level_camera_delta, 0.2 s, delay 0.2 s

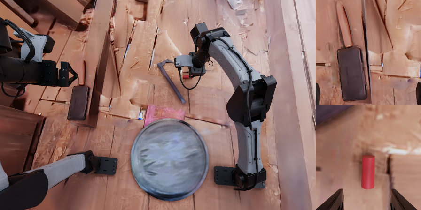R 139 646 399, -17 98 7, -4 -7 100, 48. L -328 402 249, 4 89 46, 100 0 -9, 98. Camera 714, -3 94 33, 100 3 0

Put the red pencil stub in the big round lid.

R497532502499501499501 L500500500500500500500
